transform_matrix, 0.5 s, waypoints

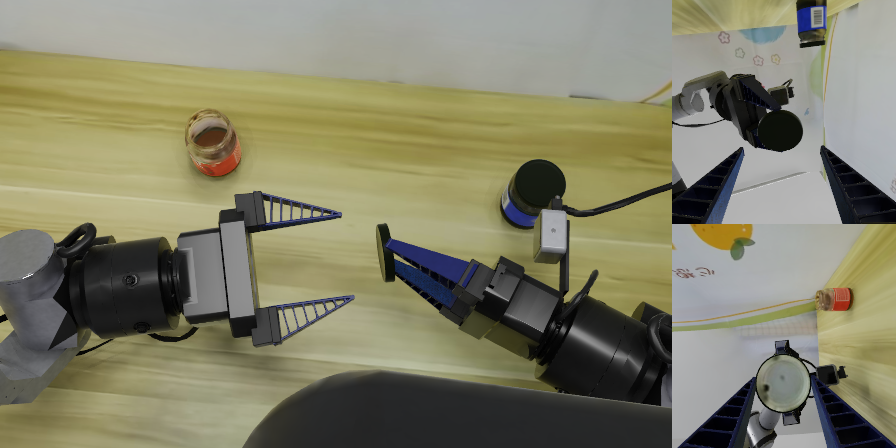R 323 -9 172, 43 91 0, 0 0 -100, 57. L 314 43 170, 26 -96 -1, 96 26 9, 77. Camera 123 22 884, 30 4 -95, 12 -99 0
right matrix: 0.905 -0.004 0.425 0.323 -0.425 0.001 0.905 -0.009 -0.004 -1.000 -0.001 0.172; gripper: 0.057
left matrix: 0.085 0.960 0.265 0.314 0.032 0.263 -0.964 0.043 -0.996 0.091 -0.008 0.170; gripper: 0.077

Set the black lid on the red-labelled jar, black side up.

right matrix: 0.905 -0.002 0.426 0.323 -0.426 0.002 0.905 -0.009 -0.002 -1.000 0.001 0.172; gripper: 0.042
left matrix: 0.087 0.961 0.261 0.321 0.028 0.260 -0.965 0.008 -0.996 0.091 -0.004 0.171; gripper: 0.068
